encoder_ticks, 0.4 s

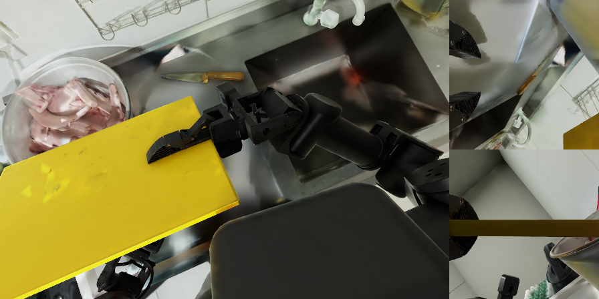R joints -7 -29 34 -133 -171 13 -45, 259 127 321, 0 100 2, -63 1 -78, 8. L joints 62 21 19 -133 52 24 -37, 213 174 68, 65 -70 -30, -34 -62 70, 46. Camera 159 34 780, 14 -6 -99, -39 -92 0
1972,1720,2429,538,97,2190,1537,8,2748,2290,2266,533,2636,2317,1632,46

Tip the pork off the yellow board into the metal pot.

1975,1717,2428,541,99,2191,1532,0,2748,2290,2266,533,2636,2317,1632,44
